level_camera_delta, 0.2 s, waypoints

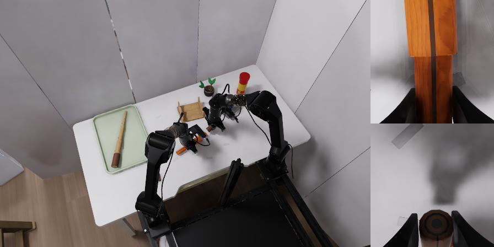R 140 1239 758, -2 100 0, 59 1 -81, 26. L 16 1272 661, 19 97 13, 57 -1 -82, 27. Camera 1292, 0 85 53, 100 1 0

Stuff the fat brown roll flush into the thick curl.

R502517497500498497489 L500499500500499500489
